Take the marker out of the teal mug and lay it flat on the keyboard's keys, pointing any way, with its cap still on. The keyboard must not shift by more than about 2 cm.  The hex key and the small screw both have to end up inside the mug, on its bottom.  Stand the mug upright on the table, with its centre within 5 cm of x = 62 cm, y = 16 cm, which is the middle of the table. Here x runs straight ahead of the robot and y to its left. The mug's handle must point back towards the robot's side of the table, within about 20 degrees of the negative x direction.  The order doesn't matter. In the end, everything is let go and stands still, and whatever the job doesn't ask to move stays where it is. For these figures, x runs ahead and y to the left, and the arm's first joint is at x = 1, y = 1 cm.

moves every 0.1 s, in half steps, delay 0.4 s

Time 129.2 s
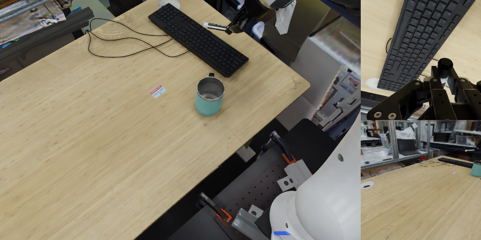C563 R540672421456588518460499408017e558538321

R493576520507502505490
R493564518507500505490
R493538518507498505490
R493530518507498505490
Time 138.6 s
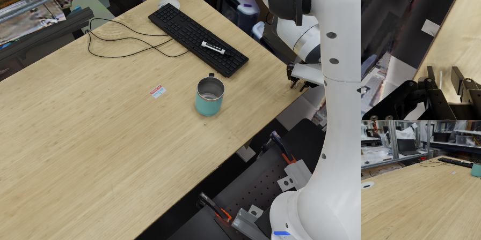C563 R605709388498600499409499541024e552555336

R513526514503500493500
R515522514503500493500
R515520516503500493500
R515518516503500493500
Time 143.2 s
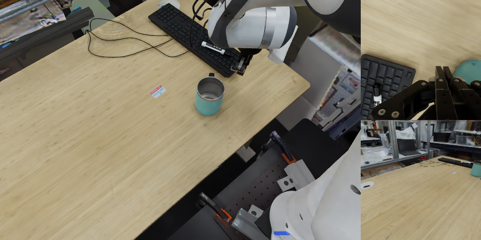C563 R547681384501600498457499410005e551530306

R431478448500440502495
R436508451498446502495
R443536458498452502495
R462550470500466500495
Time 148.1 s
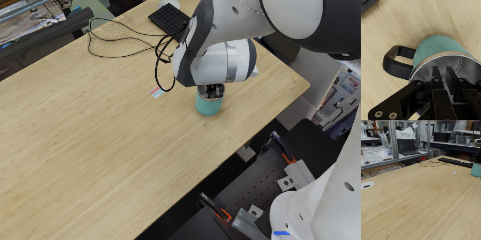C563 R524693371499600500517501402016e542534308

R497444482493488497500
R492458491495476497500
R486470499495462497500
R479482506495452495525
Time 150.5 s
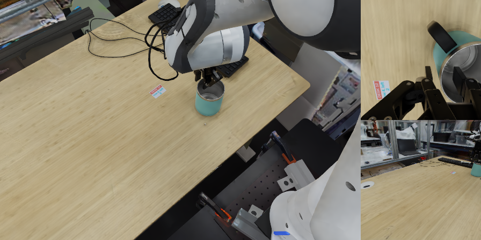C563 R517687378500600499563500423034e543534308

R501510504
R500506502
hold
hold
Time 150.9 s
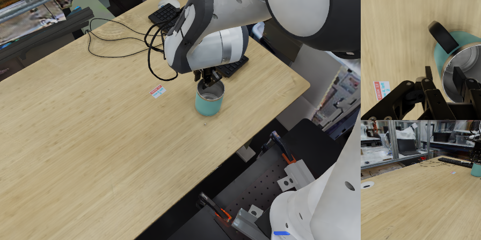C563 R517688378500600499564499423034e542534308

hold
hold
hold
hold
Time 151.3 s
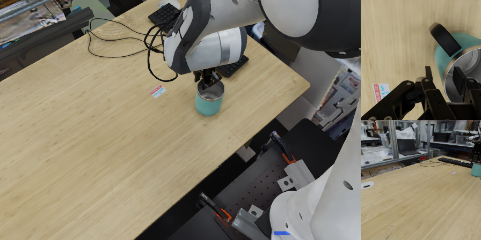C563 R517689379501600499564499423034e541535309

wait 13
R502500498500500500466
R502500498500500500466
R500498498500500500469
R500498500500500500479
R500500500500500500488
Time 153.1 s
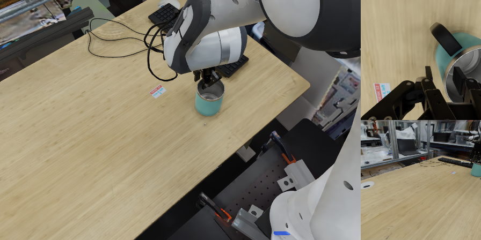C563 R517689379500600500564499423032e541535309

R500500500500500500493
R500502502500500500493
R500502502500500500493
R492474499500508500493
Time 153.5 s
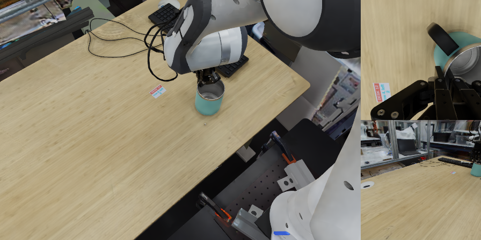C563 R517688379500600499564499423007e542535309

R484448499500518500493
R469440496500534500493
R457438488498546498493
R450452483498552498493
R448468481497556496493
R448480485497558496493
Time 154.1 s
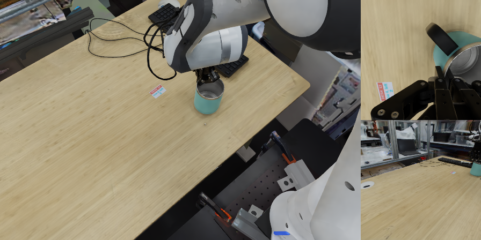C563 R516686379499600500560501420006e542534307

R451488489497558494493
R450490493497558494493
R448492495497558494493
R447494498497560494493
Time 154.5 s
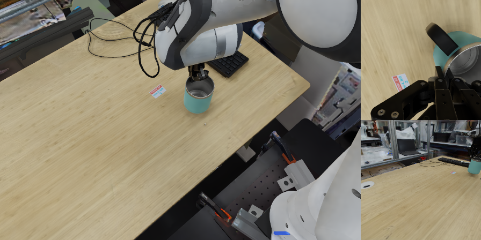C563 R508680377498600501538501408006e543531303

R445498500497560494493
R445500500497560494493
R443502500497560494493
R443502500497560496493
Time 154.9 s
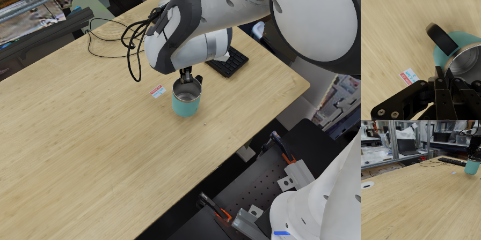C563 R501679374498600500510501401006e541531301

R441502501497560496493
R441502501497560496493
R441502501497560494493
R441500499497562494493
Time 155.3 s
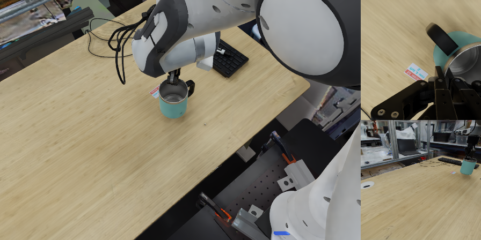C563 R494679373498600500482500402006e537532299

R441500499497562494493
R441500499499562494493
R441500501499560494493
R441502501499560494493
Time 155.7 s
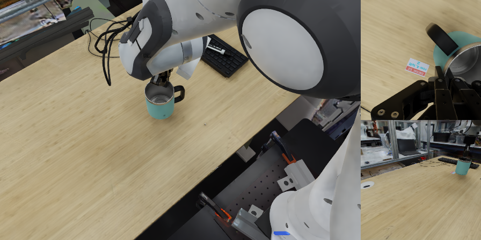C563 R486679371497600500454499411006e534534298

R439502499497560494493
R439502499499560494493
R439500501499560494493
R439500501499560494493
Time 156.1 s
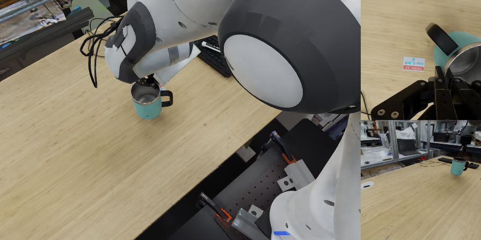C563 R478679370497600500430498428006e529536296

R439500499499560494493
R439502499499560494493
R439502499499560494493
R439512499499560494493
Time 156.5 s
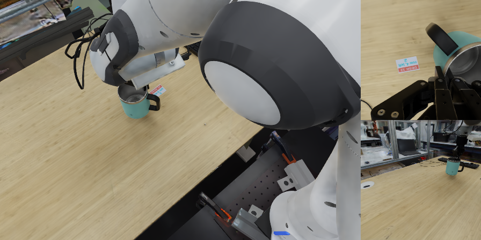C563 R471679368497600500413498451006e525538295

R441518499499558494493
R456518502501544494493
R466524504501532494493
R477526506501522494493
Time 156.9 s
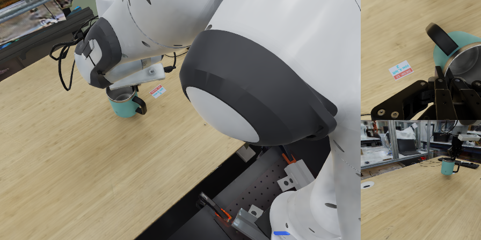C563 R463679367497600500402497479006e521541293

R479524508501516494493
R481522508501514496493
R479520506501512496493
R478518504501510496493
